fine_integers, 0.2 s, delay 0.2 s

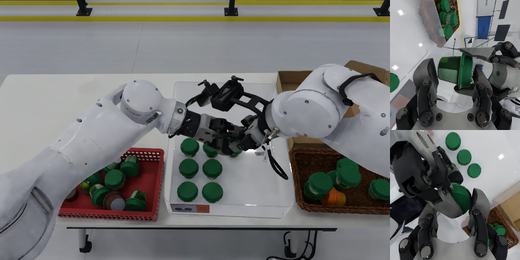R 506 -75 239, 29 38 -88, 79 -62 -1, 60. L 506 -75 228, -10 -92 -37, -18 -35 92, 66. Camera 153 18 773, 57 2 -82, 1 -100 -2
50555,-7518,23878,-25605,-12409,-6433,6015,50583,-7503,22846,19402,-2403,183,6551

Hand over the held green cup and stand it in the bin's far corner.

50494,-9254,23846,-25648,-12392,-6406,5195,50883,-5400,23621,19410,-2380,177,6842
